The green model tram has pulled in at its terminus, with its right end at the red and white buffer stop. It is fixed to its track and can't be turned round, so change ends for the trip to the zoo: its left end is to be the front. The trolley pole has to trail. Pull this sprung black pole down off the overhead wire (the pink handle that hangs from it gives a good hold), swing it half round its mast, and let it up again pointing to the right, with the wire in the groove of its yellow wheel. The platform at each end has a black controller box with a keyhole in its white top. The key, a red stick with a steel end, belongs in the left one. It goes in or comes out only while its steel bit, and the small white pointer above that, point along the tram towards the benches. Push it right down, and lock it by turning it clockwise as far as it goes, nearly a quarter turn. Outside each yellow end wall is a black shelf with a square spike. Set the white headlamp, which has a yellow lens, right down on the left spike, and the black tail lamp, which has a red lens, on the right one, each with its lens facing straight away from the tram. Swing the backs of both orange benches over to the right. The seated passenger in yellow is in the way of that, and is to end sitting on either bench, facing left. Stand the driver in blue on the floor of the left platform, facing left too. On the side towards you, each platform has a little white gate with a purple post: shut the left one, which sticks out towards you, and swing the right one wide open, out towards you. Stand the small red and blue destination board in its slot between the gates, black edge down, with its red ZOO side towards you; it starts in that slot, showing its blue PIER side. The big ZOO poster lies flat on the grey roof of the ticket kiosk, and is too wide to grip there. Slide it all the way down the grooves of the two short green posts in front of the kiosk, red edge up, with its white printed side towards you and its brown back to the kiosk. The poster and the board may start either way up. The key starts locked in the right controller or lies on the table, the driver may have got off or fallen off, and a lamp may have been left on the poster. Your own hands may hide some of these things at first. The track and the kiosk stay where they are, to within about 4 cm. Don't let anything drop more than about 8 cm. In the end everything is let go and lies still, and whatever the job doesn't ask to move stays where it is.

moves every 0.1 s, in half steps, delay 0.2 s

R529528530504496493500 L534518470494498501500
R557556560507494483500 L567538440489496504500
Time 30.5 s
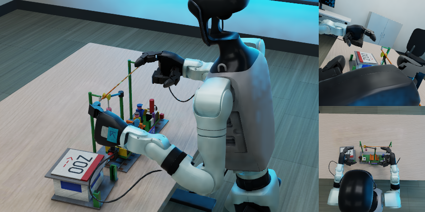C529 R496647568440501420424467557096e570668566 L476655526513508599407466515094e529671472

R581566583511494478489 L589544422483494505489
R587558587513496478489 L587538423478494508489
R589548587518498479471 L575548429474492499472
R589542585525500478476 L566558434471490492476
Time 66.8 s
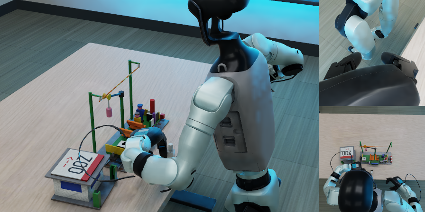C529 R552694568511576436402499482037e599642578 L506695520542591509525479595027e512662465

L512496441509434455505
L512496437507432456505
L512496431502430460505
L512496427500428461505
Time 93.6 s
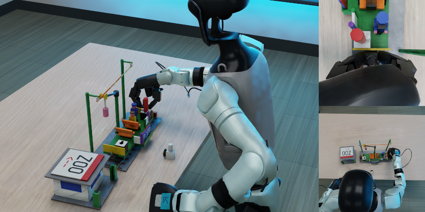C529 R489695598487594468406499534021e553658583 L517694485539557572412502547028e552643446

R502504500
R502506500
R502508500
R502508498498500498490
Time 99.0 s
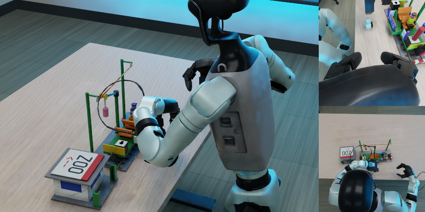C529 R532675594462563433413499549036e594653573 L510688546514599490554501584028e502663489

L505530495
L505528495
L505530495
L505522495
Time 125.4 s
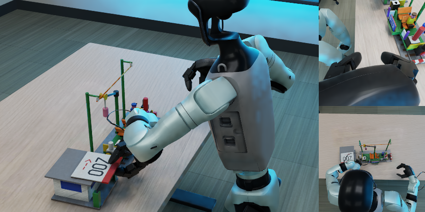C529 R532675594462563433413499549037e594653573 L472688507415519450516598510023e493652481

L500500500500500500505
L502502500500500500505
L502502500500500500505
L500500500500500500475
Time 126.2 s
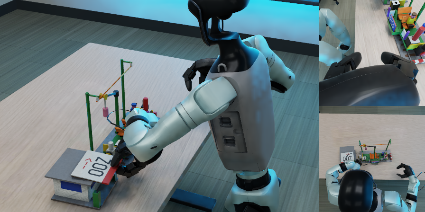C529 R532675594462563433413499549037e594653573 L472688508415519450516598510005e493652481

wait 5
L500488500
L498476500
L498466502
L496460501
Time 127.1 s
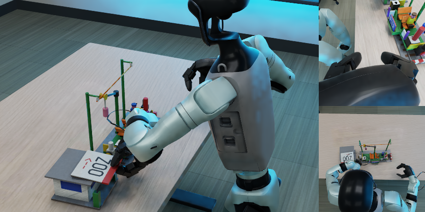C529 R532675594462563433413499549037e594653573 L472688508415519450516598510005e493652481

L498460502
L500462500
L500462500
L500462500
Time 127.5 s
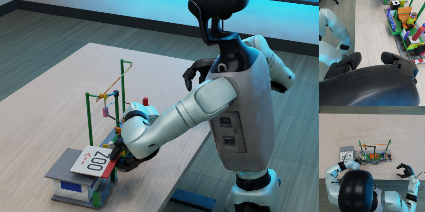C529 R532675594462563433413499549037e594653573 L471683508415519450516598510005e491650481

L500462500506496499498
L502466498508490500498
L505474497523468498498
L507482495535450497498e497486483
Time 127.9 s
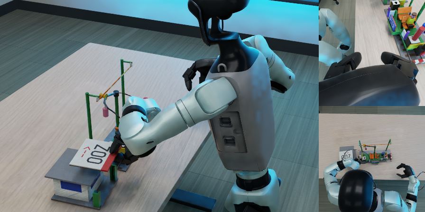C529 R532675594462563433413499549037e594653573 L472678508416519450516598510005e490647481

L505488493546436495498e500488478
L505490493548432493498
L507492495549430491498
L505490493549428491498
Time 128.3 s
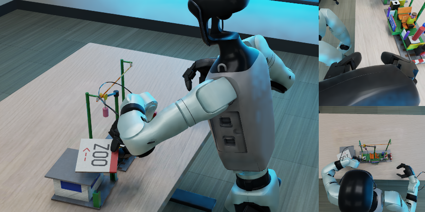C529 R532675594462563433413499549037e594653573 L473675506434532432512594533005e490645477

L502486492548426493498
L499484494550428494498
L497484495551428492498
L495484495553430492498e513494468
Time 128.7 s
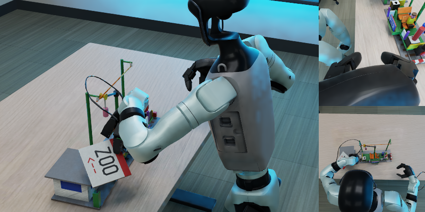C529 R532675594462563433413499549037e594653573 L475676505463552423499583556005e492647474

L493482496555430492498e513494468
L491482496555432492498
L492484500557434491498
L486480499558434493498
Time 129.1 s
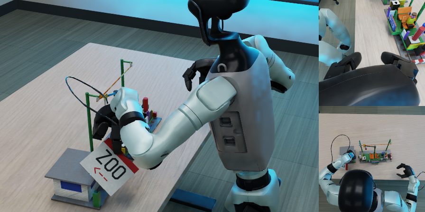C529 R532675594462563433413499549037e594653573 L476675504503576436472562573005e495647468

L482478498560436496498
L480476496560436496498
L478474496562438498498
L476472497564440498498
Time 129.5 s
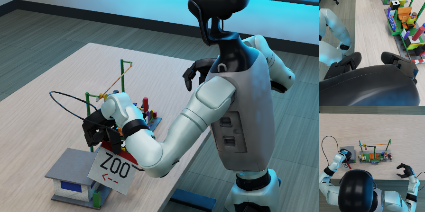C529 R532675594462563433413499549037e594653573 L475674504528591470446541574005e500651463

L473472495563440502498
L471472490563440502498
L472470486562440504498
L473470482562440504498
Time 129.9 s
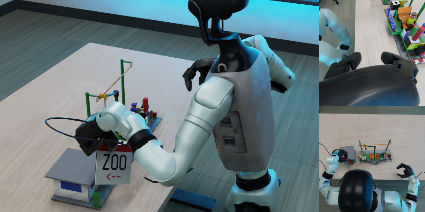C529 R532675594462563433413499549037e594653573 L472672505534593516422518559005e507656461

L474468478560442506498
L474470475560442504498
L484478480538462503498
L492486488518482504498
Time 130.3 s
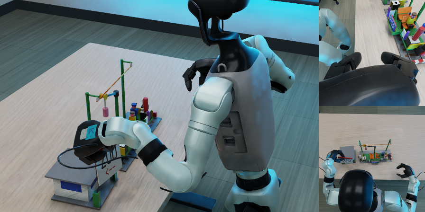C529 R532675594462563433413499549037e594653573 L467668503520578559405502530005e514663463

L499490496
L502494500
L502496502
L502496502
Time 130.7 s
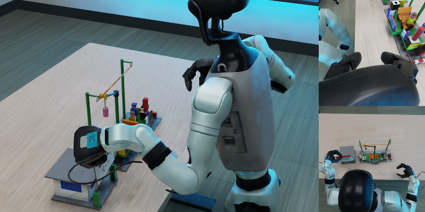C529 R532675594462563433413499549037e594653573 L465667501510571570401498517005e517665466

L502496502
hold
hold
hold
hold
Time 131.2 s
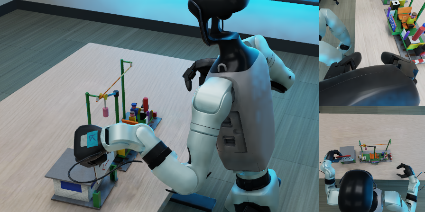C529 R532675594462563433413499549037e594653573 L465666501510571570402497517005e517665466

hold
L493512503498500491498
L487522506497500485498
L485524505497498485498
L485524503499498485498
L487520504498498487498
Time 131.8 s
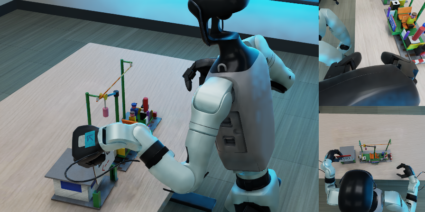C529 R532675594462563433413499549037e594653573 L465667502513571569402500519005e516665466

L485518503498498489498
L487516504498500491498
L492512500499500494498
L489508502
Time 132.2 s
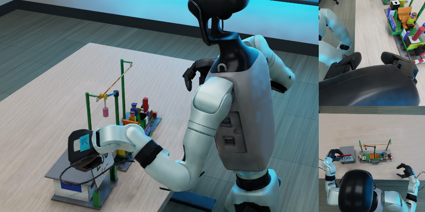C529 R532675594462563433413499549037e594653573 L462671503518571568402508518005e513664467

L487506504
L485506503
L491506502
L494502501
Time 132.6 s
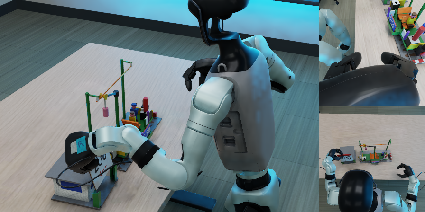C529 R532675594462563433413499549037e594653573 L461672503520571568402510518005e512664467

L496500501
L496500501
L496498501
L496498501
L496498501
hold
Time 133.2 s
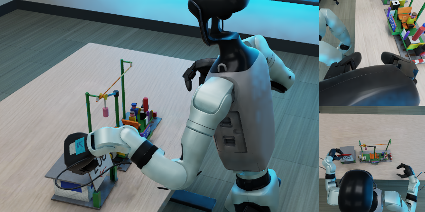C529 R532675594462563433413499549037e594653573 L460673503521570568402511519005e512664468

hold
hold
hold
L502500502
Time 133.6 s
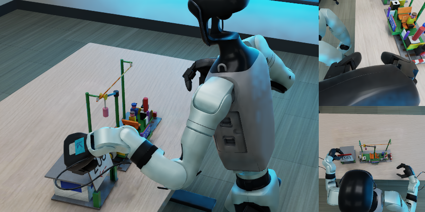C529 R532675594462563433413499549037e594653573 L460673503521570568402511518005e511664468

L505500503
L506500501
L504502501
L504504499
L504504499
L504504499
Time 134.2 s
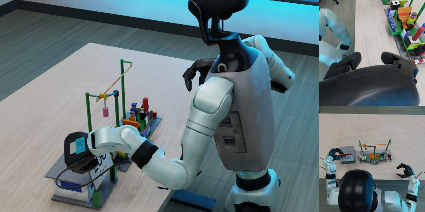C529 R532675594462563433413499549037e594653573 L460673504520570569402510518005e512664468

L502504498
L502504498
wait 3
L502504498
L502508498
L502510498
L500508500
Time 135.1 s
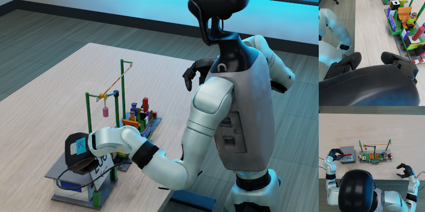C529 R532675594462563433413499549037e594653573 L461674504520570568402511518005e512664468

L502508498502498502498
L505508497503498505498
L511508498504500511498
L500500500500500500498
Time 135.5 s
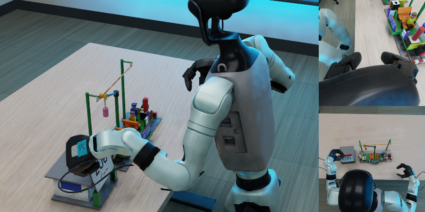C529 R532675594462563433413499549037e594653573 L461675504519570568402510518005e513665468

L500500500
hold
L502504498
hold
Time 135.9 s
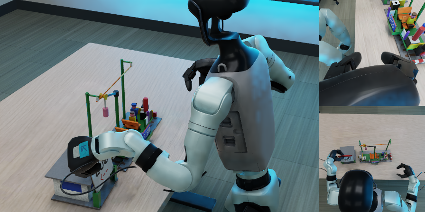C529 R532675594462563433413499549037e594653573 L462676503518570569402508518005e515666468

hold
L504502499505500507498
L509502498506500513498
L513500496509500518498
L513498498509502518498
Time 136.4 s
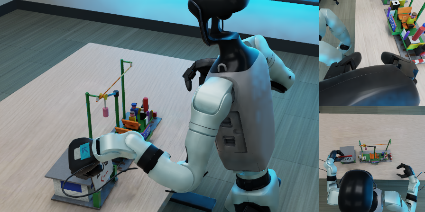C529 R532675594462563433413499549037e594653573 L462677503517570569402507517005e516666468

L513500498508502520498
L510500500508502520498
L510502500507502518498
L508504502505502515498
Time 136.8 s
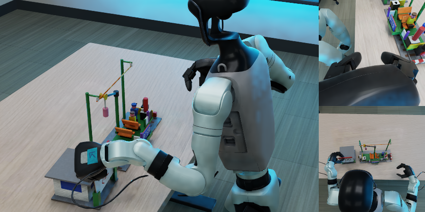C529 R532675594462563433413499549037e594653573 L465678502511569571401498517005e522668468

L506502501504502511498
L504506503505502507498
L502510502
L502512502
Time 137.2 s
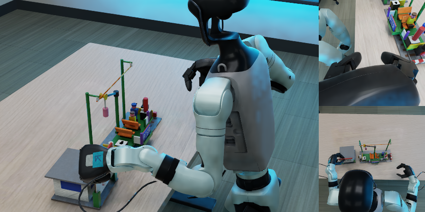C529 R532675594462563433413499549037e594653573 L466679501505568573402489517005e527669468

L502514502
L502514502
L502514502
L502516502
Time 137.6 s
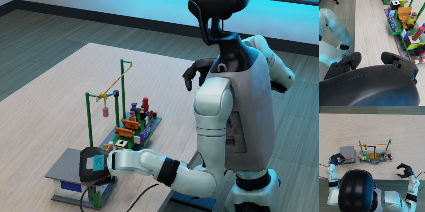C529 R532675594462563433413499549037e594653573 L466682501504568573402488517005e528670468

L502518502
L502516502
L502516502
L504516503
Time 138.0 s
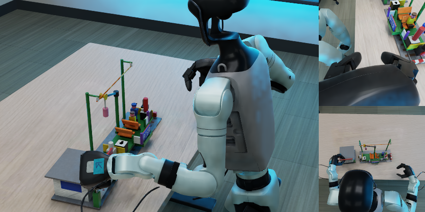C529 R532675594462563433413499549037e594653573 L466684501504568573402488517005e529670469

L504516503
L500500500500500500499
L500500500500500500499
L502498498
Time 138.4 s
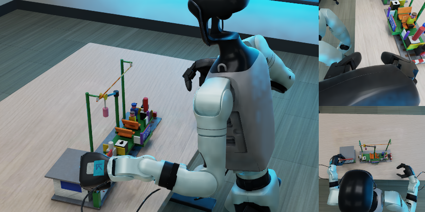C529 R532675594462563433413499549037e594653573 L466685502503568574403486518005e529670469

hold
hold
hold
hold
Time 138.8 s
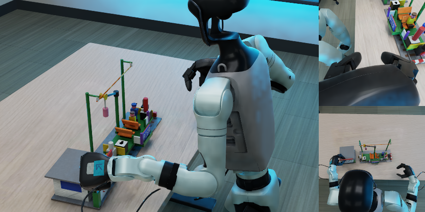C529 R532675594462563433413499549037e594653573 L466685502503567574403486517005e529670469

L500500500500500500518
L500500500500500500518
L500500500500500500513
L500500502500500500510
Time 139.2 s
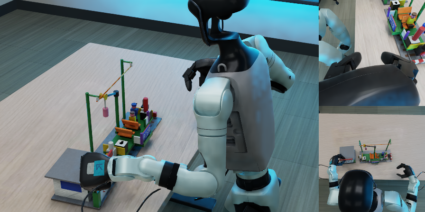C529 R532675594462563433413499549037e594653573 L466685501503568574403486518007e529670468

L500500502500500500508
L500500502500500500507
L500500502500500500506
L500498500500500500505
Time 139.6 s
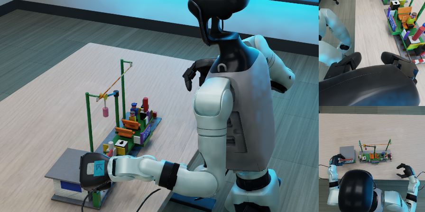C529 R532675594462563433413499549037e594653573 L466685501503568573402486517013e529670468

L500498500500500500505
L500500500500500500505
L500500500500500500505
L500500500500500500505
L500500500500500500505
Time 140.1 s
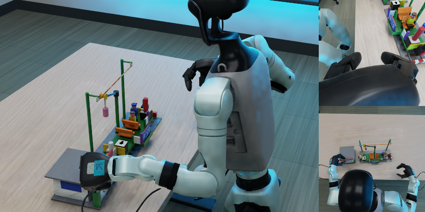C529 R532675594462563433413499549037e594653573 L466685502503568574402486517014e529670468

L500484490498504502500
L502470478493508503500
L506462491484518509500
L511466515475526513500
L512476531473528513500
L511484535473526513500
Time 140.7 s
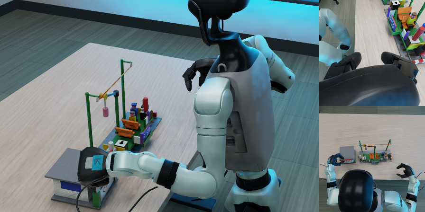C529 R532675594462563433413499549037e594653573 L467681500506572569405484525014e527668466

L511490537478524510500
L513492539478522510500
L515496550480522506500
L517500556480524506500
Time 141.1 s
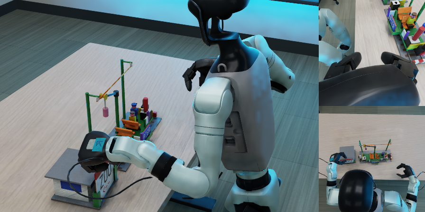C529 R532675594462563433413499549037e594653573 L469678506511582556411483543014e524667465

L522506572479526504496
L528512583477528504500
L538520605468532508494
L546528619461536511495
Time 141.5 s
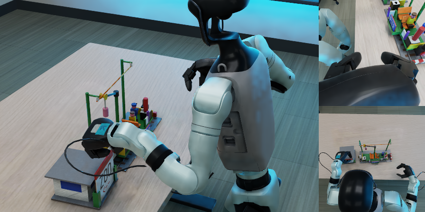C529 R532675594462563433413499549037e594653573 L472677515516587546419485556014e519667467

L553534625453536523489
L557536624448534535491
L557532605450532547500
L551524590453530554500
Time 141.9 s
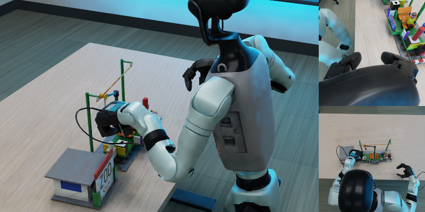C529 R532675594462563433413499549037e594653573 L480681537515597521437493577003e511668481

L540518563463526552500
L531512549473522546500
L526510536478520540500
L526504536480520539500e491486533
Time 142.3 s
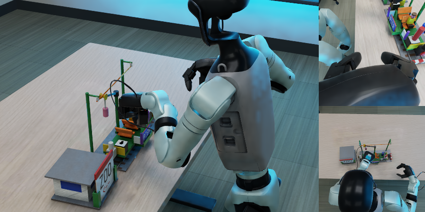C529 R532675594462563433413499549037e594653573 L489685551492600498452498588000e510667494

L516500524486514528500e489488522
L508500512495506515500
L503500505
L499496506
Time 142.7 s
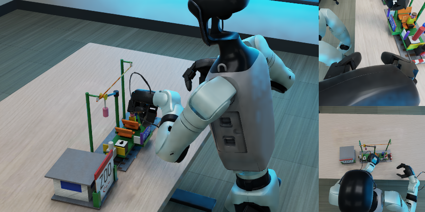C529 R532675594462563433413499549037e594653573 L492687556470594487463501593000e509666499

L499496506
L501496506
L499496504
L500496502
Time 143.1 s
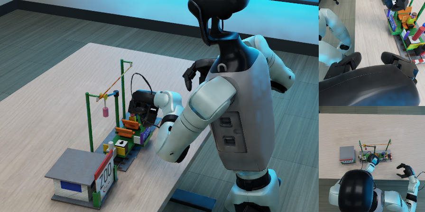C529 R532675594462563433413499549037e594653573 L492687556469594487463501593000e509666499

hold
hold
L500516500
L498536500
L494536489
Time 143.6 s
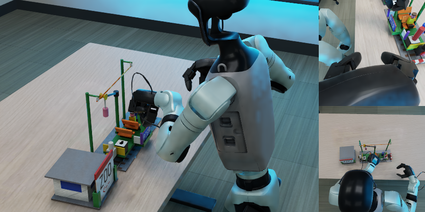C529 R532675594462563433413499549037e594653573 L492687556468594488463499593000e509666499

L492524478
L492510470e477494471
L496504469e474490468
L498504469
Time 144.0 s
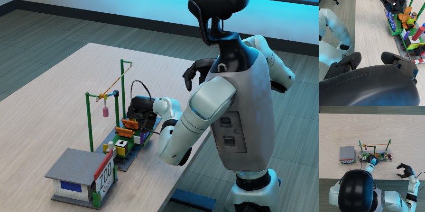C529 R532675594462563433413499549037e594653573 L491692554467593487462499593000e510667497

L499504473499500494500
L499506475497500493500
L500506482497500493500
L499506484
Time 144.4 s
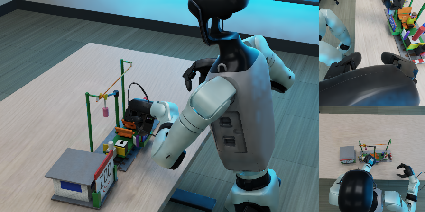C529 R532675594462563433413499549037e594653573 L489691549466593488463498593000e506665492

L494504487
L491502484
L491502484
L494502487
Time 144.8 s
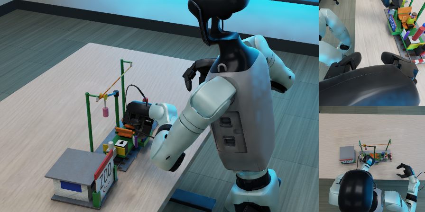C529 R532675594462563433413499549037e594653573 L489692547467594487463500593000e506665490

L498504491e489492494
L499504494e490492498
L499504494
L501504496
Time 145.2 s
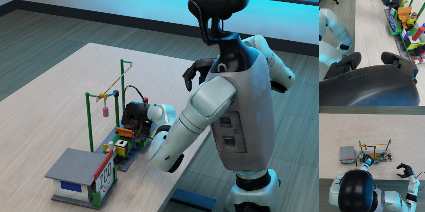C529 R532675594462563433413499549037e594653573 L488692546467594488463499593000e505665488

hold
hold
hold
hold
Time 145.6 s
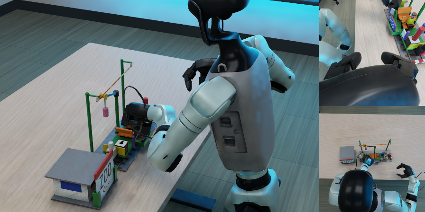C529 R532675594462563433413499549037e594653573 L488692545468594488463500593000e504664488

L493500496
L487500495
L487498495
L488498498
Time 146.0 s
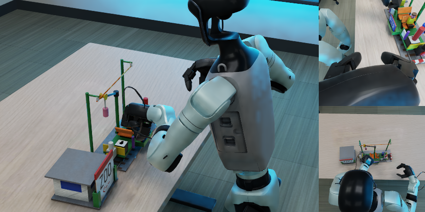C529 R532675594462563433413499549037e594653573 L487692545469594487463500593000e504664488

L488498498
L488498500
L488500500
L487500502
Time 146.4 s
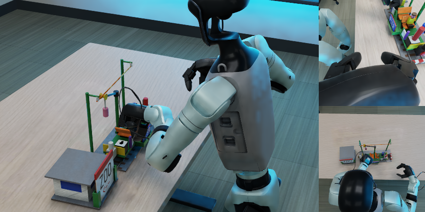C529 R532675594462563433413499549037e594653573 L486692544469594487463500593000e503663487

L485500501
L500500500
L500500500500500500500
L500498498
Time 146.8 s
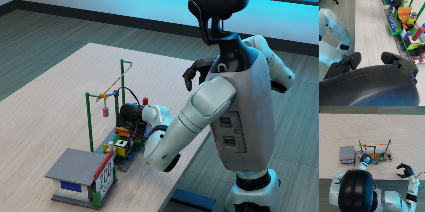C529 R532675594462563433413499549037e594653573 L484692544470595488463500593000e503663487

hold
L504488499
L508478500
R456514477516484493500 L511476498500500498500
